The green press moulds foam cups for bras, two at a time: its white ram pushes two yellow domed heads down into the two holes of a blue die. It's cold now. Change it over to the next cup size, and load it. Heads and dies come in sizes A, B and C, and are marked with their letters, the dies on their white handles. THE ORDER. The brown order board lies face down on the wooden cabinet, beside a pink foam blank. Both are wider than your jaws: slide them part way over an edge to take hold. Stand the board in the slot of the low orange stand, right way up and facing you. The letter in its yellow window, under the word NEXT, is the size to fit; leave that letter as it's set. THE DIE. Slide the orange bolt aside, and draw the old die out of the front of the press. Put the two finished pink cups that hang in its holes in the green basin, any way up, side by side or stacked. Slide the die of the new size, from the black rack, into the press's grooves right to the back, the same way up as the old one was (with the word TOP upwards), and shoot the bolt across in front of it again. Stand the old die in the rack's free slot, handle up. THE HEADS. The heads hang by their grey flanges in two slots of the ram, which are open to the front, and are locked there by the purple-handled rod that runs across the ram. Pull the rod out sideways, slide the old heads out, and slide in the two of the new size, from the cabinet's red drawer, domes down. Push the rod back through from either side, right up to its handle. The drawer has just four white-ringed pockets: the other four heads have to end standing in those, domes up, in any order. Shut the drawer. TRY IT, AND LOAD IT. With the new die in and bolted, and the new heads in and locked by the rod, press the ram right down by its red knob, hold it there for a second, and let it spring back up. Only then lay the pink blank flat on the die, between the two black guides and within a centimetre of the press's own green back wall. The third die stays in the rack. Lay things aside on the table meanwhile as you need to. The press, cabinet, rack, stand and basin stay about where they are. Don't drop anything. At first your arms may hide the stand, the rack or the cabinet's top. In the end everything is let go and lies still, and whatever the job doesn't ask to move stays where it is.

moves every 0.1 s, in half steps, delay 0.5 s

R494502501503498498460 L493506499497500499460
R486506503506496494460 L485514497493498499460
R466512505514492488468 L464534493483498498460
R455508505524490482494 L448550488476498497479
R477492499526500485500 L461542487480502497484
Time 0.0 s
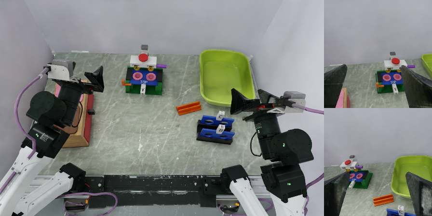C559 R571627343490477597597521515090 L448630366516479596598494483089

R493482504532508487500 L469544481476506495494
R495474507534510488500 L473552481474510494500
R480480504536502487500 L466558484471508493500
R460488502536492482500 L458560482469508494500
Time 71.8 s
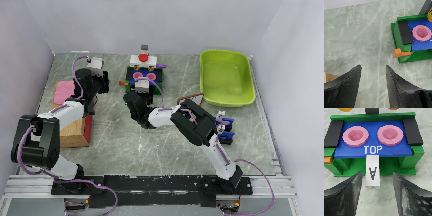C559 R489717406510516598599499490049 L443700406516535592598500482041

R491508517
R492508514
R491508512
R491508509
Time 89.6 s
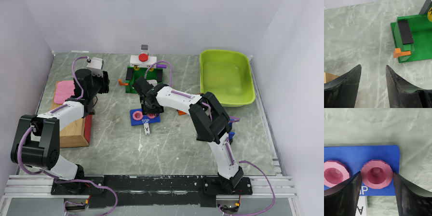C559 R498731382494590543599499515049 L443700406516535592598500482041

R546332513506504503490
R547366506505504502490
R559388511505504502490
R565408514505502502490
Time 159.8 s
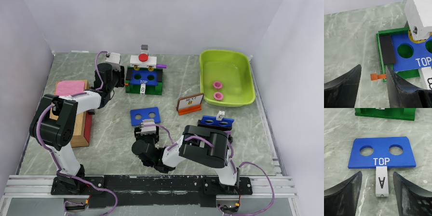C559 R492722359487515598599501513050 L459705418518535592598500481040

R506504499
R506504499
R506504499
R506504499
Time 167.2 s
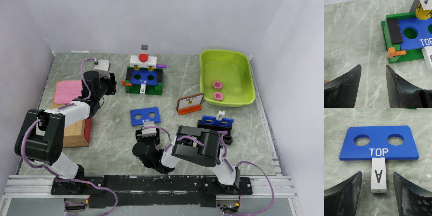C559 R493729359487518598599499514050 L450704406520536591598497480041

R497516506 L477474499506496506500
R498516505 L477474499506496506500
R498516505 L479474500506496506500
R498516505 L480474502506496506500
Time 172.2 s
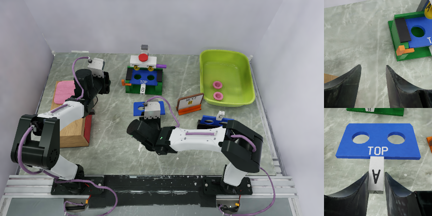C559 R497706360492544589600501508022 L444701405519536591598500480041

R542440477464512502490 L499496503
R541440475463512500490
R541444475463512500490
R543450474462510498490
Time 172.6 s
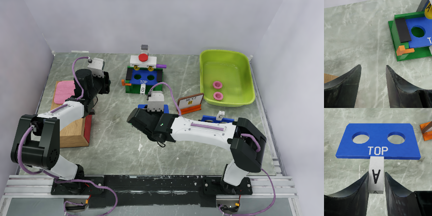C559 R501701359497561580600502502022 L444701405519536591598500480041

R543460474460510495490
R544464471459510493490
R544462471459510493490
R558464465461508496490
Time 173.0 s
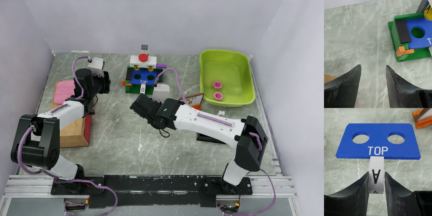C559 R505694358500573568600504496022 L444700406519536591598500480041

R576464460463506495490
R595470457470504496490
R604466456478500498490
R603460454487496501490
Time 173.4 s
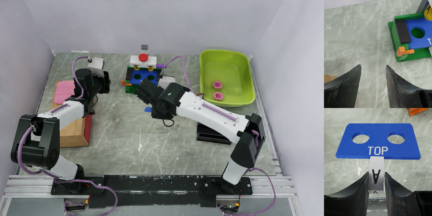C559 R509689357503584554599503490022 L444700406519536591598500480041

R608466452488494500490
R607474454490492499490
R608484456489492497490
R582488462491492496490
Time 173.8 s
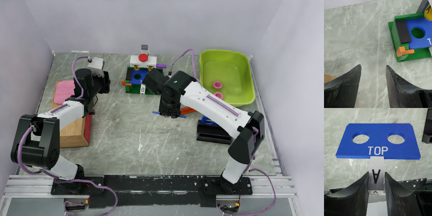C559 R518688356507592538599499484022 L444700406519536591598500480041

R578488464492490498490
R580492463495490498490
R586498461493490499490
R596498463498492501490
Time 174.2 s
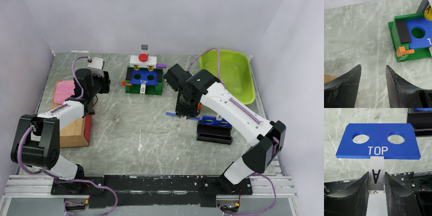C559 R533684352505594533598501482022 L444700406519536591598500480041

R592498465502490503490
R576502467502488503490
R572506474505486504490
R565508480505486504490
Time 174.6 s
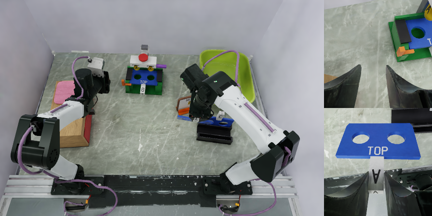C559 R544685349505595530598500482022 L444700406519536591598500480041

R557510482505486504490
R548512487500486504490
R534514491499484503490
R524516494497486502490
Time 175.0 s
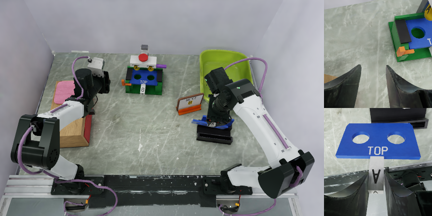C559 R559686345504596529598502480022 L444700406519536591598500480041

R512510493497486502490
R505510497494490501490
R500512500492490502490
R500518500488494500490
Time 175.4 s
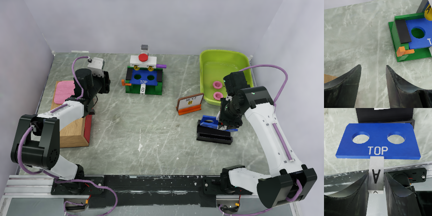C559 R569688344502596529598504480022 L444700406519536591598500480041

R500518500488494500490
R498512497493496499490
R498512497491496500490
R500512496491496500490
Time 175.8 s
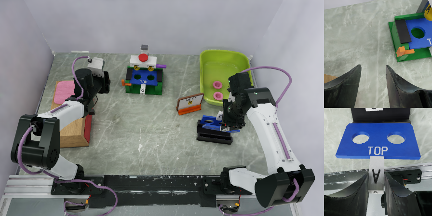C559 R571690343501597526599503483022 L444700406519536591598500480041

R500512496491496500490
R499508494493496499490
R498502492
R499500489
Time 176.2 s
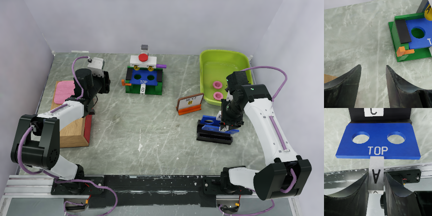C559 R571693345501598521599502484022 L444700406519536591598500480041

R499498489
R500498491
R499498489
R499498489
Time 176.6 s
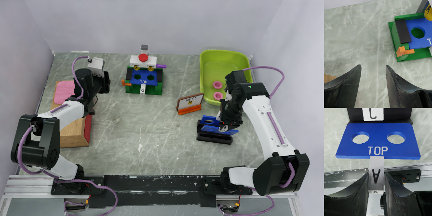C559 R572695345502598518599501484022 L444700406519536591598500480041

R499498489
R500498491
R501498490
R501498490
R500498491
R499498489
R499498489
R500498491
R501498490
R501498490
R500498491
R499498489
R499498489
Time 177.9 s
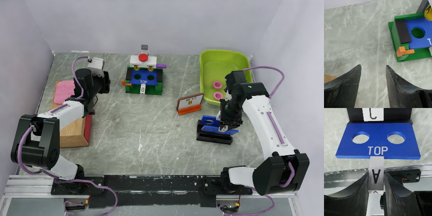C559 R572695345502598518599501484022 L444700406519536591598500480041

R500498491
R501498490
R501498490
R500498491
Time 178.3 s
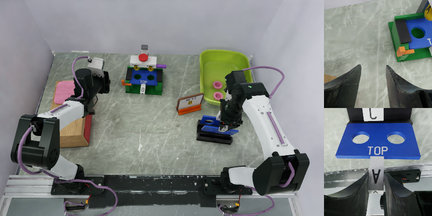C559 R572695345502598518599501484022 L444700406519536591598500480041

R499498489
R499498489
R500498491
R501498490
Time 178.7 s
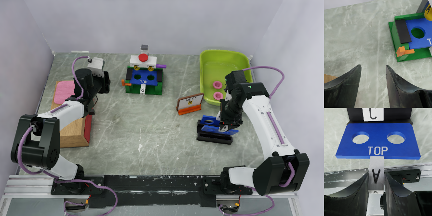C559 R572695345502598518599501484022 L444700406519536591598500480041

R500502491
R500504491494496501490
R500510491490496503490
R501514493489496504490
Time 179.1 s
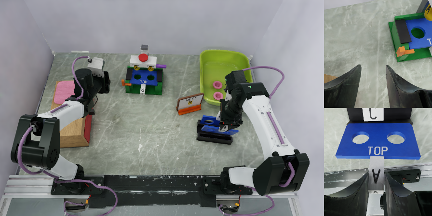C559 R572695345502598518599501484022 L444700406519536591598500480041

R499514494489496504490
R498512492490494503490
R498506492493494504490
R498504492495496503490
R500502491
R498500492
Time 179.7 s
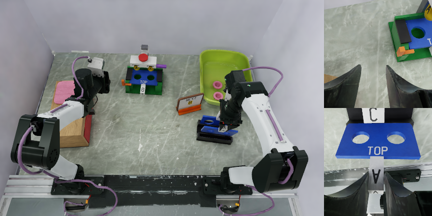C559 R572696346501599515599502485022 L444700406519536591598500480041

R497500490
R499500489
R499500489
R500500491
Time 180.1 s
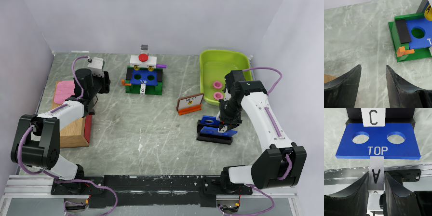C559 R571697346499599512599502486022 L444700406519536591598500480041

R499500489
R499500489
R499500489
R499500489
R499500489
R500500491
R500500491
R499498494
R501498493
R501498493
R501498493
R501498493
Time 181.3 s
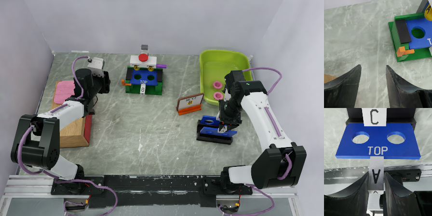C559 R571698346499599512599503487022 L444700406519536591598500480041

R501498493
R501498493
R501498493
R500498496
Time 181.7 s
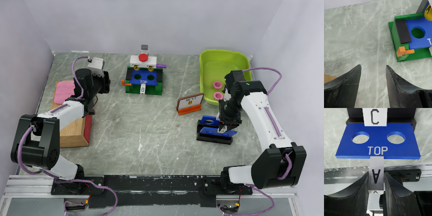C559 R571698346499599512599503487022 L444700406519536591598500480041

hold
hold
hold
hold
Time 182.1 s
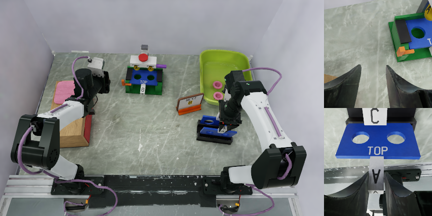C559 R571698345499599511599503487022 L444700406519536591598500480041

hold
R500502500
R500504500497500499490
R498512501493500499490
R499518503490500499490
R499524503486500499490
R499526503485500497490
R501520502490500499490
R501514502493500499490
R503512505493502499490
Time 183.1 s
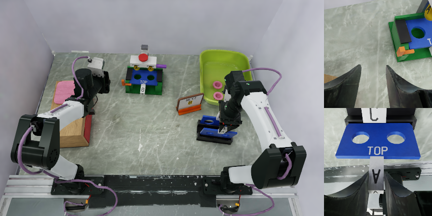C559 R571698345499600510599502487022 L444700406519536591598500480041

R502516508489500501490
R502520512487500501490
R502518515488500502490
R501514518489500504490
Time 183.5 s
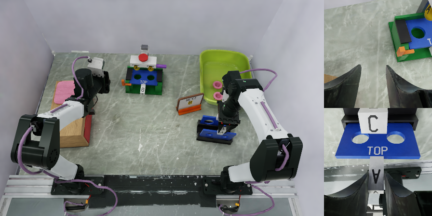C559 R571701345499600504599501487022 L444700406519536591598500480041

R501504513492500502490
R499502514493500504490
R500502516493500504490
R500502516493500504490
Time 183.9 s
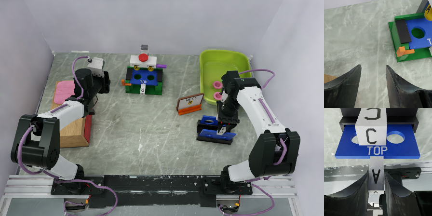C559 R572703346499600500599501487022 L444700406519536591598500480041

R500504516495500503490
R499506514
R498506513
R500506512
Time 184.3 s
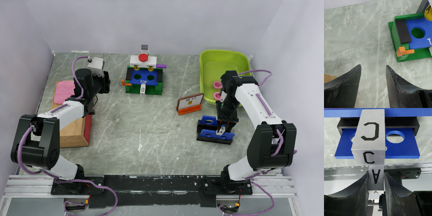C559 R572706348499600495599501487022 L444700406519536591598500480041

R500506512
R500506512
R498506513
R498506513
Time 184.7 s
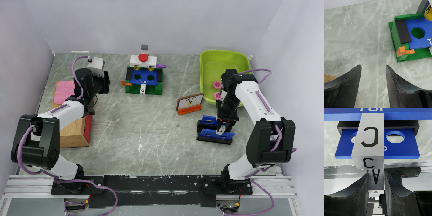C559 R572706348498600493599501486022 L444700406519536591598500480041

R499506510
R499504507
R499504507
R499504507
R499504507
R499504507
R498504505
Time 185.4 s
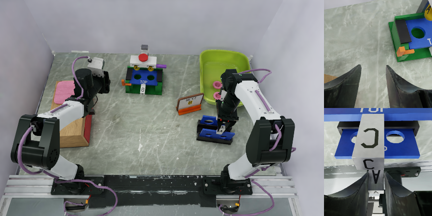C559 R572706349498600492599501486022 L444700406519536591598500480041

R498504505
R498504505
R498504505
R498504505
R498504505
R498504505
R498500505500500500529 L501500497498502501505
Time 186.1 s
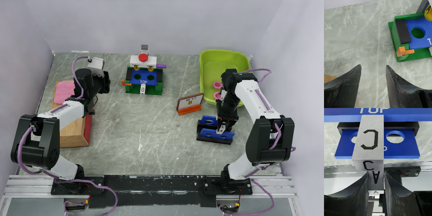C559 R572706349498600491599501486022 L444700406519536591598500480041

R497496504500500500529 L499500494496504505505
R499476503500500500527 L498498488490512510500
R501452502 L496496480485520518500
R501422502511500499500 L498488471481530524500
R502404492510500497500 L502484462477538529500
R504396477518500495500 L506490453472544532500
R503386469528500493500 L505498447467546532500
R500388468540504494500 L504506441466548533500
